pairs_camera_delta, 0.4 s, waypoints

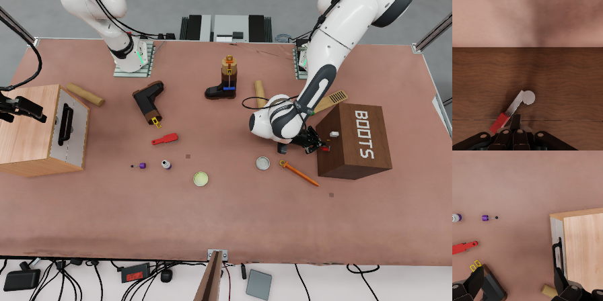R -568 -89 572, -4 30 95, -100 -1 -4, 88. L 422 -30 872, 92 22 32, 11 -94 33, 0. Camera 936, 0 -32 -95

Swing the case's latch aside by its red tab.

R: grip=+1 | L: position x=-27 y=-1 z=-3 rotation rx=+0.6 ry=-0.4 rz=-0.5 grip=-1
